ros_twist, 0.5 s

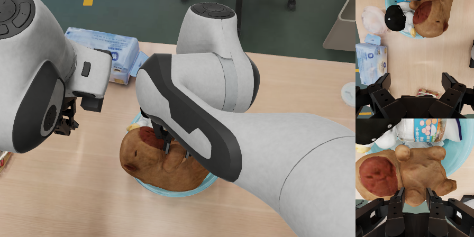R 308 55 198, -50 7 -87, -2 -100 -7, 34. L 337 249 322, 3 1 -100, -100 -1 -3, 85. Camera 142 27 1020, 27 5 -96, 18 -98 0

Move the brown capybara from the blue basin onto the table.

right_twist: {linear: {x: 0.007, y: -0.029, z: 0.127}, angular: {x: -0.22, y: -0.06, z: -0.25}}
right_gripper: {position: 0.000}
left_twist: {linear: {x: 0.001, y: -0.005, z: -0.003}, angular: {x: 0.09, y: -0.08, z: 0.01}}
left_gripper: {position: 0.085}
